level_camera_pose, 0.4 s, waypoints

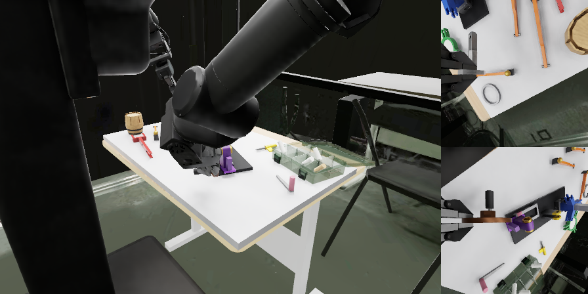R -24 311 591, 24 75 62, 97 -22 -11, 8. L -186 243 1145, 33 91 24, -11 -22 97, 8. Camera 402, 0 40 92, 100 0 0
R494578398524575562597478489008 L454561536533591524489478597008

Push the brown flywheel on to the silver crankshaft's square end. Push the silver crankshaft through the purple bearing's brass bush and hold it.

R491576411509589545598485511000 L479549525531595509518484597000
